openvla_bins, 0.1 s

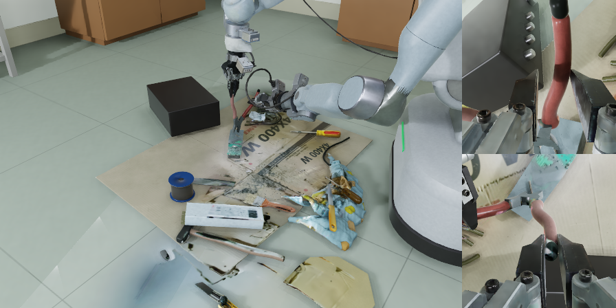R 5 -206 1428, -7 86 51, -82 24 -52, 11. L 77 -182 1485, -57 -7 82, 77 31 56, 24. Camera 791, 0 -84 -55

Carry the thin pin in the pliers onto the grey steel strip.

129 129 128 128 129 128 0 129 130 128 128 128 128 60
